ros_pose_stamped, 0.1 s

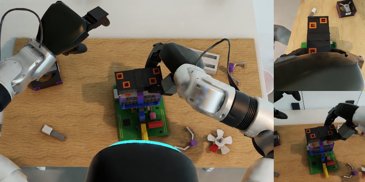R 313 1 175, -17 64 -75, 98 22 -4, 43, tips -31 58 136, -32 108 128, -56 40 57. L 380 127 225, 41 -40 -82, 55 -61 57, 60, tips 8 48 133, 8 118 137, 43 42 57. Camera 0 0 859, 38 4 -92, 9 -100 -1
right_pose: {position: {x: 0.3126, y: 0.0011, z: 0.1751}, orientation: {x: -0.589, y: -0.725, z: -0.209, w: 0.289}}
right_gripper: {position: 0.0428}
right_thumb: {thumb_x: -0.0311, thumb_y: 0.0576, thumb_z: 0.1364}
right_index: {index_x: -0.0317, index_y: 0.1079, index_z: 0.1280}
right_middle: {middle_x: -0.0563, middle_y: 0.0404, middle_z: 0.0569}
left_pose: {position: {x: 0.3799, y: 0.1274, z: 0.2249}, orientation: {x: 0.888, y: 0.348, z: 0.126, w: 0.272}}
left_gripper: {position: 0.0597}
left_thumb: {thumb_x: 0.0076, thumb_y: 0.0483, thumb_z: 0.1335}
left_index: {index_x: 0.0078, index_y: 0.1180, index_z: 0.1368}
left_middle: {middle_x: 0.0435, middle_y: 0.0421, middle_z: 0.0571}

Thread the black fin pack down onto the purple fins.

right_pose: {position: {x: 0.3215, y: -0.0003, z: 0.1811}, orientation: {x: -0.595, y: -0.720, z: -0.223, w: 0.279}}
right_gripper: {position: 0.0000}
right_index: {index_x: -0.0318, index_y: 0.1083, index_z: 0.1281}
right_middle: {middle_x: -0.0563, middle_y: 0.0404, middle_z: 0.0568}
left_pose: {position: {x: 0.3797, y: 0.1272, z: 0.2250}, orientation: {x: 0.888, y: 0.348, z: 0.126, w: 0.273}}
left_gripper: {position: 0.0656}
left_thumb: {thumb_x: 0.0073, thumb_y: 0.0492, thumb_z: 0.1335}
